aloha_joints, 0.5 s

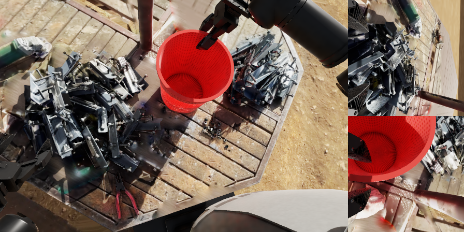R joints -62 -27 59 -74 -6 59 64, 566 -130 223, 8 36 -93, 91 -41 -7, 49. L joints 15 9 42 -111 -14 28 -68, 380 443 197, 75 -31 -58, -39 -92 0, 92. Camera 193 156 859, 20 -19 -96, -28 -95 13
[0.262, 0.155, 0.732, -1.939, -0.248, 0.497, -1.190, 1.00, -1.082, -0.464, 1.034, -1.291, -0.097, 1.027, 1.116, 0.53]

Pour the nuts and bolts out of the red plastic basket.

[0.262, 0.155, 0.732, -1.939, -0.248, 0.497, -1.190, 1.00, -1.214, -0.621, 1.040, -1.499, -0.114, 1.157, 1.278, 0.98]
